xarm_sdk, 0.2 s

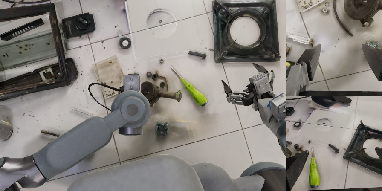R 303 -346 232, 78 19 -59, 25 -97 2, 101. L 280 -34 125, 12 -3 -99, -25 -97 0, 62. Camera 100 -19 1474, 16 -4 -99, -25 -97 0
right.set_servo_cartesian([302.9, -345.9, 231.8, 177.7, -53.6, 16.2])
right.set_gripper_position(850)
left.set_servo_cartesian([280.5, -33.9, 124.9, -179.7, -7.1, -14.7])
left.set_gripper_position(517)

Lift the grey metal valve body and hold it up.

left.set_servo_cartesian([261.6, -52.9, 115.9, -179.9, -8.0, -15.1])
left.set_gripper_position(505)
